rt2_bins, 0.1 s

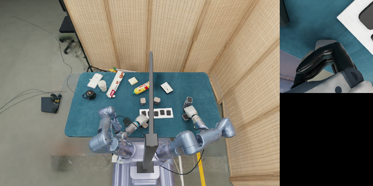R 352 -370 59, -8 19 -98, 92 39 0, 69, tips -26 87 120, -39 145 132, -35 80 77, -48 80 63, -63 77 56. L 264 0 22, -27 -30 -91, 74 -67 0, 45, tips 14 94 113, 33 133 133, 34 76 83, 44 79 65, 61 78 58. Camera -173 17 1266, 52 3 -85, 4 -100 -1

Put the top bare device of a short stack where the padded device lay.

0 128 128 128 128 128 128 71 128 128 128 128 128 128 128 128 128 128 128 128 128 128 128 128 128 126 128 128 128 186 128 128 128 128 128 128 128 128 128 128 128 128 128 128 128
